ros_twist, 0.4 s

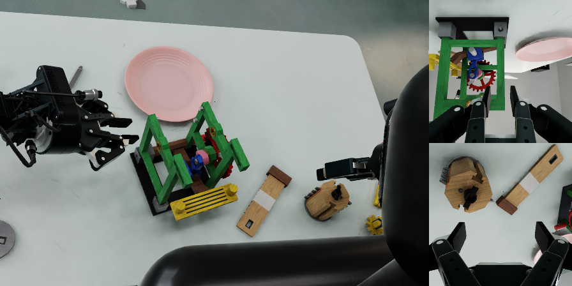R 291 -283 129, 24 27 -93, -6 96 27, 84. L 383 100 141, 23 -84 -49, 97 26 0, 31. Camera 3 203 857, 42 -30 -85, -15 -95 27

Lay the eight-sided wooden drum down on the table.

right_twist: {linear: {x: -0.036, y: -0.047, z: -0.047}, angular: {x: -0.35, y: -0.06, z: 0.27}}
right_gripper: {position: 0.084}
left_twist: {linear: {x: 0.000, y: 0.000, z: 0.000}, angular: {x: 0.00, y: 0.00, z: 0.00}}
left_gripper: {position: 0.032}
